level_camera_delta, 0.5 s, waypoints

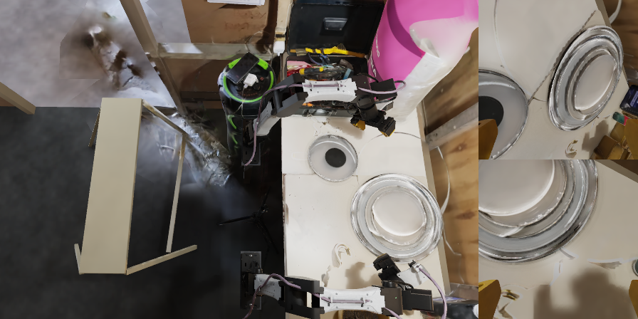R 525 1132 -78, 49 80 35, 57 1 -82, 93. L 506 1127 425, 48 77 -42, 57 -64 -51, 93. Camera 1326, 0 96 27, 100 0 0

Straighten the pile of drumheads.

R503499500500500500501 L501503500500500501501
